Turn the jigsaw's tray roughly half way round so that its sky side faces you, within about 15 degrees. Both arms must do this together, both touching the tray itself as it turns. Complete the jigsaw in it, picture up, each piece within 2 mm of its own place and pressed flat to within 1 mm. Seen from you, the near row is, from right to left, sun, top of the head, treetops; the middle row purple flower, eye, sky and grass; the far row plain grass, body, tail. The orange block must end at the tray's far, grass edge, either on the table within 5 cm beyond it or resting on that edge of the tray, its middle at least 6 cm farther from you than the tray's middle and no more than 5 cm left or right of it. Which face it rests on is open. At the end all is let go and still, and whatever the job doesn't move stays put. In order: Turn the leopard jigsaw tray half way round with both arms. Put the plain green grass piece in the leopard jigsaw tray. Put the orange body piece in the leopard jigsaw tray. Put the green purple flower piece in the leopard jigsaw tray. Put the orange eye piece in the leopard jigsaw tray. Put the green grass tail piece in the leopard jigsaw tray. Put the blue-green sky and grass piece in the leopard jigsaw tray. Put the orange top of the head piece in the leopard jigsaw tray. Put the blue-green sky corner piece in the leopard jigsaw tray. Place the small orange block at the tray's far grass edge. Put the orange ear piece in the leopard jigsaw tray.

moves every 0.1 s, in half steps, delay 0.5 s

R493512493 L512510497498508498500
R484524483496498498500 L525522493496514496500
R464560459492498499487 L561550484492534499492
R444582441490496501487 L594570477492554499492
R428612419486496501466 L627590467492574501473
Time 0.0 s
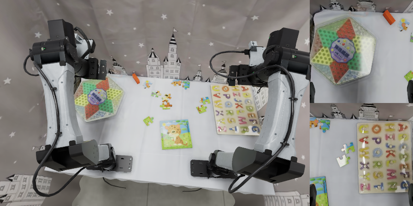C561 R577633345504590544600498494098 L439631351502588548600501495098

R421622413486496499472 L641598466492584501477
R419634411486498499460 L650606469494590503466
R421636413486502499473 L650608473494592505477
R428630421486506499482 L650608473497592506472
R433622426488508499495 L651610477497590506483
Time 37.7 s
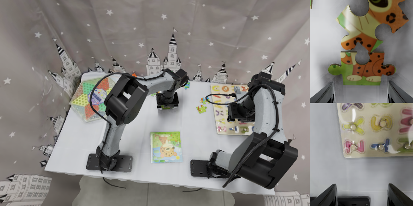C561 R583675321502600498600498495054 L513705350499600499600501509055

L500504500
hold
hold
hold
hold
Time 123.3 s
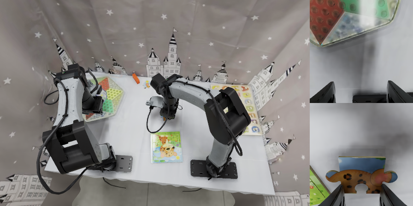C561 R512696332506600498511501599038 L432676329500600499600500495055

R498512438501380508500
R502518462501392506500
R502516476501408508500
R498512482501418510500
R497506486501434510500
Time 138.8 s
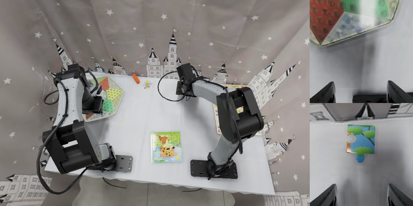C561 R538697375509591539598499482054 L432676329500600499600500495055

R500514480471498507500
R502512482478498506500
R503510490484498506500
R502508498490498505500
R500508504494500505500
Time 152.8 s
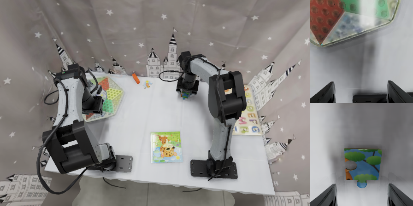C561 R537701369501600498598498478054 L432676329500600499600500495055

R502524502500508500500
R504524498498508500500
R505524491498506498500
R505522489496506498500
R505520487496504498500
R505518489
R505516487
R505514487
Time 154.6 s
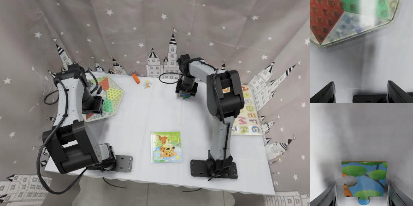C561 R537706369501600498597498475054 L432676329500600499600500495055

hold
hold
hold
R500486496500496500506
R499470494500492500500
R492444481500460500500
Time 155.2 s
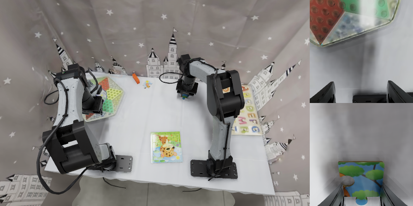C561 R537706369501600498597498474039 L432676329500600499600500495055

R485418469500428500500
R464412441502392502500
R442414419506368503500
R423438389506352503500
R417464369502346502500
R419478369502346502500
R417480375504346504500
R416480382507346507500
R414478384509348509500
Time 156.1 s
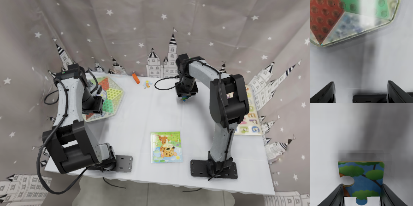C561 R531696358503600497595498531039 L432676329500600499600500495055

R414480382507348511500
R412482382505350512500
R414484380503350510500
R416486380503352510500
R440496401501358510500
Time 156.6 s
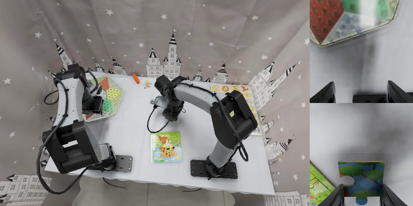C561 R515695330506600497528501596039 L432676329500600499600500495055

R463506427501364510500
R486514457501380508500
R493516473501390508500
R494512480501404510500
R492508483501414510500
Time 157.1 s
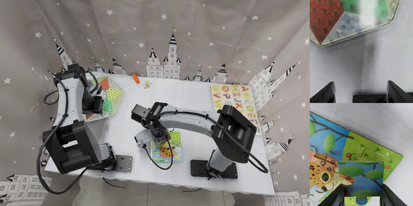C561 R497695305504600502437501578039 L432676329500600499600500495055

R491502487501430510500
R489498489501442510500
R489494491501456510500
R491492491501466508500
R491490491501476508500
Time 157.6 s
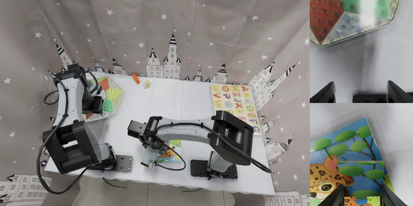C561 R497701299504600501404503527039 L432676329500600499600500495055

R491488493501482508500
R493488493501488508500
R491486493501490508500
R491486493501492506500
R493488495501494506500
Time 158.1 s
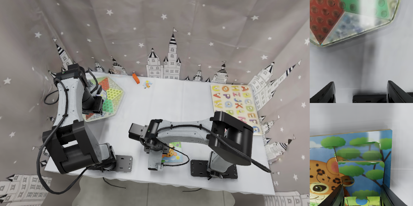C561 R496703297502600502400502503039 L432676329500600499600500495055

R496494496
R498496498
hold
hold
hold
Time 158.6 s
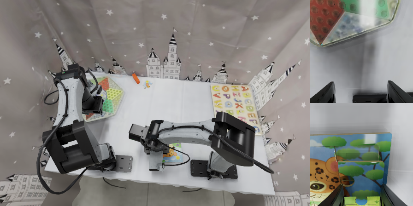C561 R496702297500600502400500498039 L432676329500600499600500495055

R501504494
R503510492
R505514487
R503512492
R501510492
R501508494
R503506494
R502504496
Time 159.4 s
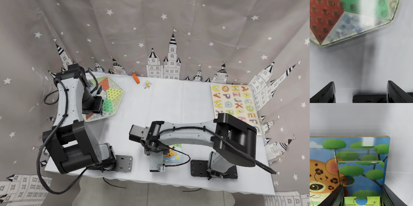C561 R496702296499600502400499496039 L432676329500600499600500495055

hold
hold
hold
hold
hold
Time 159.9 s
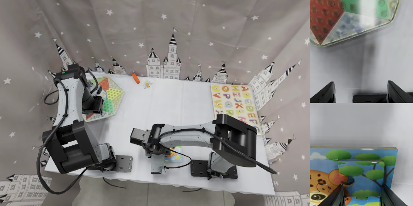C561 R497704294499600502400499495039 L432676329500600499600500495055

R502500504
R503500510
R503500510
R503500508
R500500502
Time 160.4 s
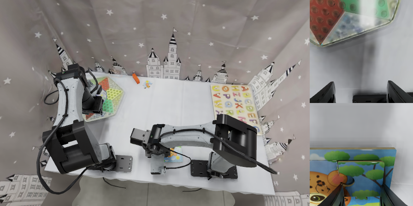C561 R497704294499600502400499497039 L432676329500600499600500495055

R500500498
hold
hold
hold
hold
R501500506
R503500510
R503500510
R503500508
R500500502
R500500498
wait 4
R500500498
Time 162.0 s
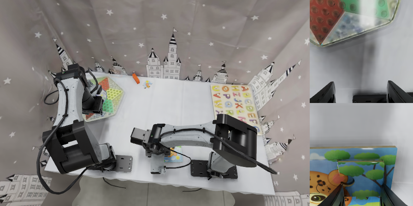C561 R497704294499600502400499497039 L432676329500600499600500495055

hold
hold
hold
hold
hold
R494496499
R490494501
R490494501
R490494503
R496498500
R502502500
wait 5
R502500504
R503500508
R503500508
R503500506
R500500502
R500500498
hold
hold
hold
hold
R502500504
R503500510
R503500508
R503500506
R502500500
R499500494
R500500496
hold
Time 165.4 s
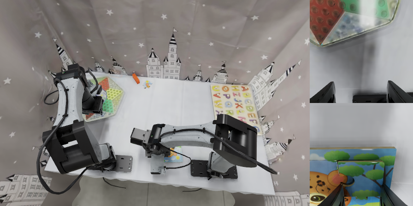C561 R497704295499600502400499497039 L432676329500600499600500495055

hold
hold
R502500496
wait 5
R496496500
R492494503
R492494503
R492494503
R494498503
R498502500
hold
hold
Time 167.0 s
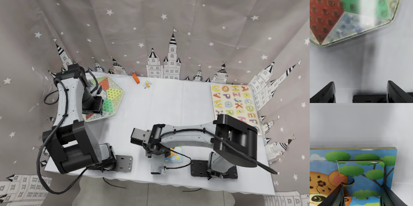C561 R497704294499600502400499497039 L432676329500600499600500495055

hold
hold
R500502500500498500516
R500502500500498500516
R500502500500498500510
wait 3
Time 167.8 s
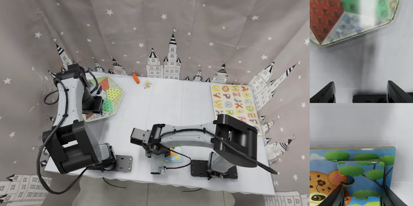C561 R497704294499600502400499497044 L432676329500600499600500495055

R504482502500506498500 L513504515506496499500
R508464503500510498500 L525508528514492499500
R529422509500538498500 L557520571532482499500
R544382518500564502500 L585530606546472500500
R581392530500604502500 L613538652566460500493
R618424539498632496500 L627540685583448502493
R646462538493650491500 L624538701589442505491
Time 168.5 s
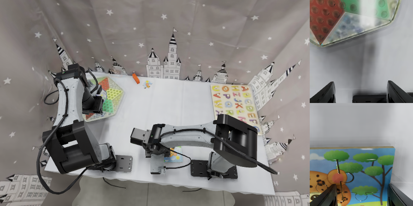C561 R497703294500600502400500498054 L432677331500600500600500495055

R654480531491658489500 L615532708591438507495
R648482530491660491500 L593520694587438508500
R642478532493660495500 L580506677583442506500
R640478533493658495500 L563490653577448507500
R637478529494654497500 L556478637571454505500
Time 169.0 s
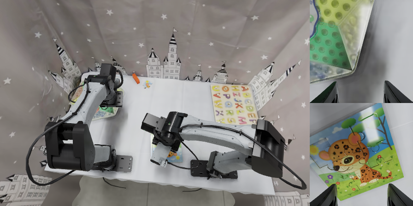C561 R511686302495600505416493554054 L456687351495596528600504505046

R633478527494652497500 L534482599559456506500
R631476527494650499500 L515492567547458505500
R620474531498642498500 L500496540535464505500
R612470537500634500500 L492496525527470505500
R596472537502618500500 L494492521522478504500
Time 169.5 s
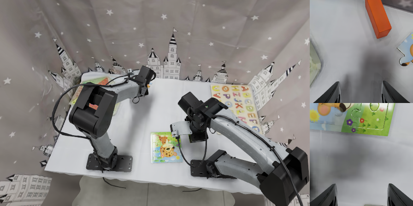C561 R542682312501600504507496600054 L474698379476578557595507531044

R588476534502606498500 L498490516518484502500
R571478529502588498500 L499490514514488501500
R561480526504576498500 L501490514512492501500
R550482521504562498500 L501490514510494501500
R542484520504552498500 L503494512508496501500
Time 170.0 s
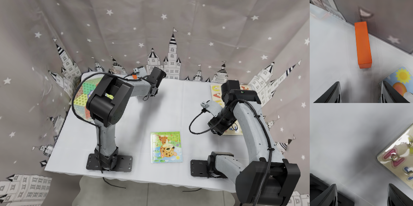C561 R568679316502600498585499552054 L476699387462567564588504548044

R532486517504538498500 L503494510506496501500
R526486516504530498500 L503496506
R519488512506520497500 L500498504
R515488511506516497500
R513490511504510498500
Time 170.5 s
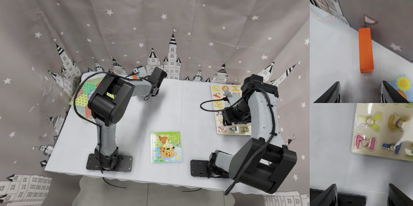C561 R580677319501600496600499508054 L475699388459564565586502552044

R511490511504508498500
R511490511504506498500
R511490509506506497500
R509490507504504498500
R505494506
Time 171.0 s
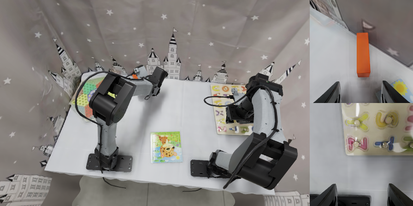C561 R582677320501600496600499498054 L476698389458563566585501553044

R502496504
hold
hold
hold
L492510517
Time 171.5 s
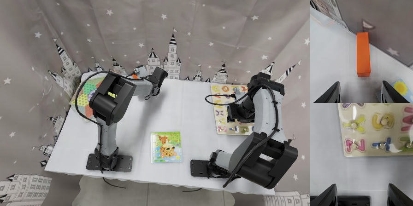C561 R583675321502600498600498495054 L476698389458563566585501553044

L483522534
L479528548500500500500
L473528553
L484516542
L497506528
L506500516500506496466
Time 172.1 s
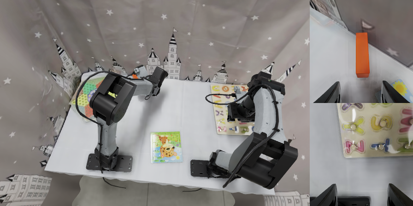C561 R583675321502600498600498495054 L475699391458563566585501553044

L507500509500506496466
L507502505498504498483
L504506502498504498495
L504506502498504498495
L504506500498504498495
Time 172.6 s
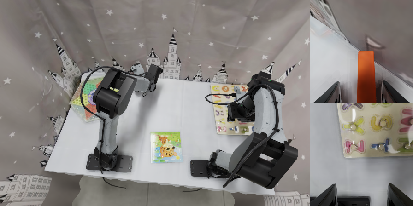C561 R583675321502600498600498495054 L470703397456562565583502555027

L502504500498504498505
L502504500
L500504500
L500504498
L500504496
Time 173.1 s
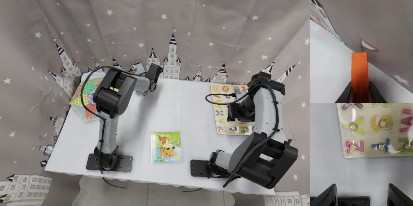C561 R583675321502600498600498495054 L471703398457562565584501554015

L500504496
L500504496
L500504496
L500504496
L500504496
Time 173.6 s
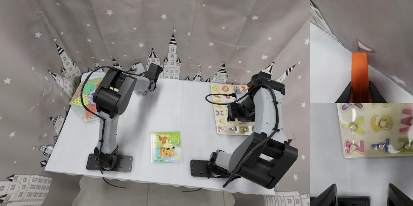C561 R583675321502600498600498495054 L471703398458562566584500553015

L500504496
L500504496
L500504496
L500504496
L500504496
L500504496
L500504496
L500502496
L505490485
L512478477
L530454441498516502500
L552430411500530500500
L573432382504568500500
L585436381510600497500
L591446383513620493500
L608446395517632490500
L625438399521640486500
L630438393523646484500
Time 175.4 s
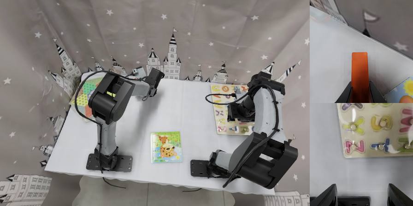C561 R583675321502600498600498495054 L477700382468567567592505540015

L629442381521648484500
L626446371519648484500
L616460370517646484500
L603476365513644487500
L573506400511622489500
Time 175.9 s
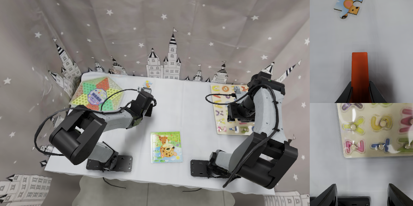C561 R583675321502600498600498495054 L488700350526571565593500463015

L550526439511600489500
L536510478515568487500
L528490501519544484500
L516494500515526490500
L513500505511516493500
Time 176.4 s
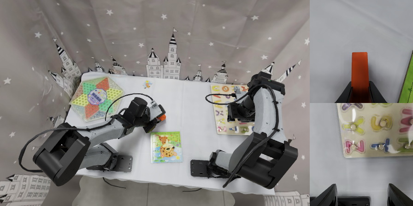C561 R583675321502600498600498495054 L503699324570569520534494406015

L511502507508508495500
L507506509506504499500
L503506510
L501508510
L499508510502498504500
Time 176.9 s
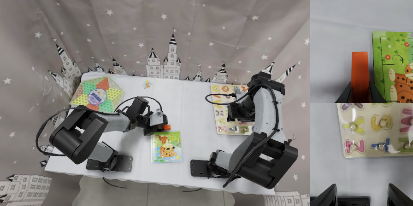C561 R583675321502600498600498495054 L506703320577563500504495400015

L499508510502496504500
L499508510503496506500
L497508510503496506500
L497508510503496506500
L497508510503496506500
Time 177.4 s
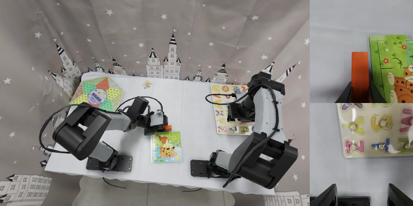C561 R583675321502600498600498495054 L508702320579561499501497400015

L497508510503496506500
L497508510503496506500
L497506510503496506525
L497506510503496506525
L499502510504496504516
L503492512506498499500
L503492512506498499500
L503492512506498499500
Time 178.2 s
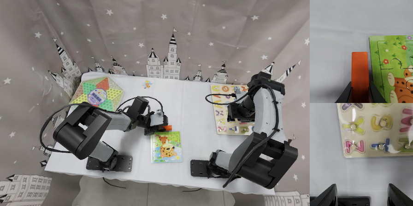C561 R583675321502600498600498495054 L507703320579562499501496400024

L503492512
L503492510
L503492510
L503492508
L504494504
L504494502
L504494500
L504494500
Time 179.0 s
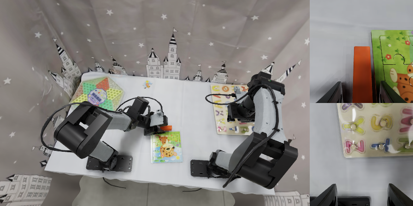C561 R583675321502600498600498495054 L507704321577564500503497400040

L504494500
L504494500
L504496500
L504496500
L504496500
L502496500
L502496498
L502496498
L502498496
L502498498
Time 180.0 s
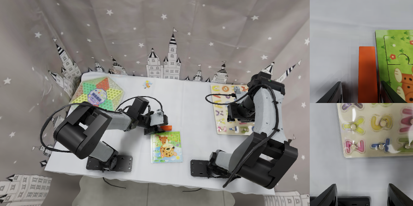C561 R583675321502600498600498495054 L507704322577564502504498400040

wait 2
L500484500
L500468502500498500500
L490432525498482504500
L478410544495468511500
L449438597488448519506
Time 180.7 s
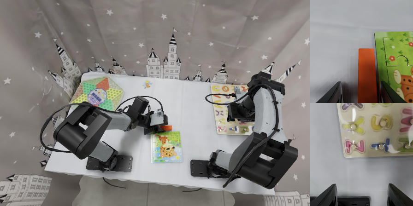C561 R583675321502600498600498495054 L507704321578563501503498400040

L425482638481434528506
L405532662471428533509
L404550664469428533506
L409542662475432529507
L417532659478436526500
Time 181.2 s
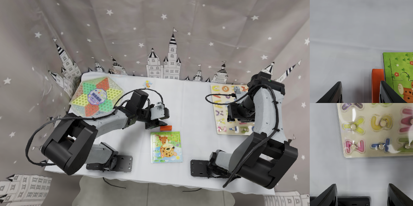C561 R583675321502600498600498495054 L508685331580558513512506401043

L425532638480440522500
L429536619480444520500
L440558580479442516500
L451574557479440514500
L463584528483446512500
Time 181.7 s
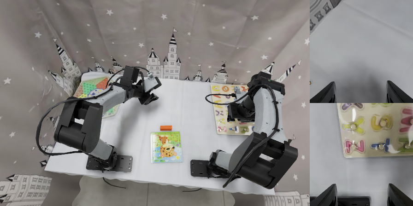C561 R583675321502600498600498495054 L495686366561571536551500414055

L472578519489450509500
L481562510493462507500
L484554504495468507500
L482546504495476507500
L484540500495480507500
